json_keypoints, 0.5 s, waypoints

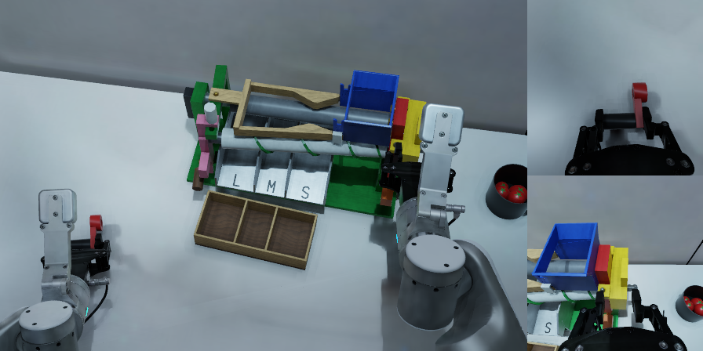R 636 -127 189, 88 4 -47, 5 -100 2, 32. L 512 313 31, 75 21 -63, 27 -96 -1, 43. Camera 103 -15 1043, 48 8 -87, 15 -99 0
{"right": {"points": [530.4, -131.8, 245.4, 635.1, -101.6, 188.8, 637.8, -153.4, 190.1]}, "left": {"points": [422.1, 287.9, 106.6, 520.3, 282.6, 31.0, 503.4, 343.8, 31.3]}}

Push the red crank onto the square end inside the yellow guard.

{"right": {"points": [460.8, -181.6, 211.3, 538.2, -91.8, 178.3, 569.0, -136.1, 174.6]}, "left": {"points": [388.4, 251.5, 113.6, 500.8, 243.7, 71.2, 501.9, 263.2, 75.2]}}
